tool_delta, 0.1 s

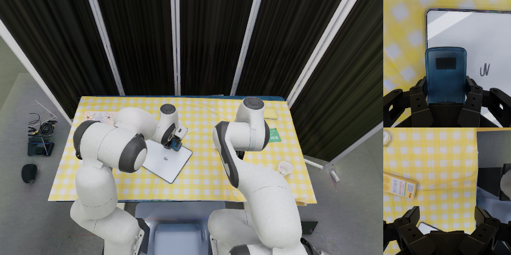R 223 940 466, 1 100 -3, -5 -3 -100, 85. L -83 1178 623, 0 100 0, -48 1 -88, 52. Camera 1243, 2 85 53, 100 -2 0

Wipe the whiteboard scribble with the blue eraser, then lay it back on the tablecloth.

L499472500499500500460
